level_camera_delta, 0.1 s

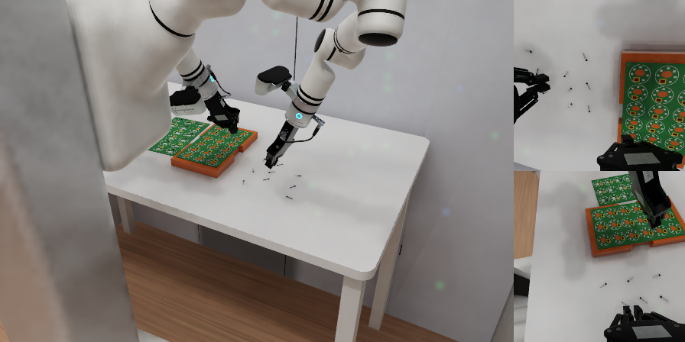R 35 586 949, -35 92 19, 55 3 84, 10. L -60 570 1085, 43 86 27, -86 29 42, 1. Camera 642, 0 54 84, 100 0 0

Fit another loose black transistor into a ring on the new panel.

R530513454486503476499 L503512518513501525499
